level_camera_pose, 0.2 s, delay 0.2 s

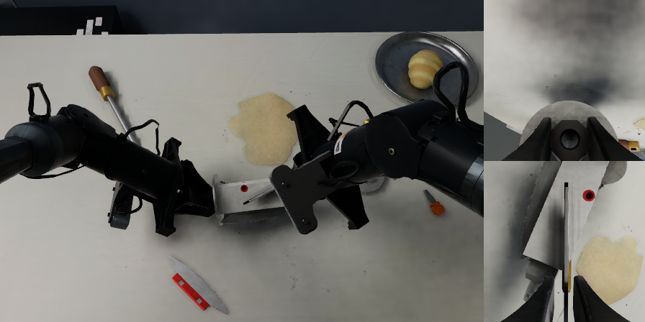R 83 511 265, -31 90 30, -48 -42 77, 13. L -55 587 261, 72 68 -11, -5 20 98, 26. Camera 640, 0 87 49, 100 0 0
R521628316469590530452458577013 L486647315572568489495520598026

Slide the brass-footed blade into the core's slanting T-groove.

R534626323472590534451457576013 L486646314573567488498520598000
